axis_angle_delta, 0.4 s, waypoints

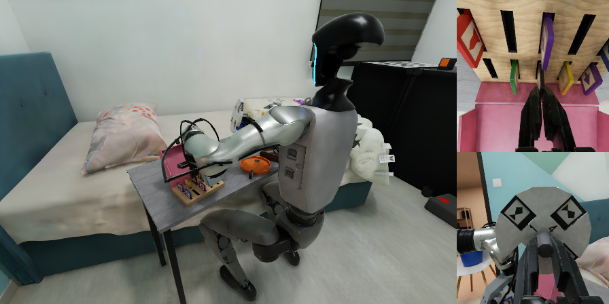R 234 69 325, 45 73 52, 88 -45 -14, 15. L 275 258 135, 36 3 -93, -11 99 -1, 4. Camera -272 501 563, 70 -51 -49, -59 -81 0

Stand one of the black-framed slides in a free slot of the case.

right rotation: 0.08 -0.31 -0.95 0.1; gripper: 0.0
left position: -0.2 -0.1 -0.6; rotation: -0.29 0.95 -0.13 0.4; gripper: 0.0
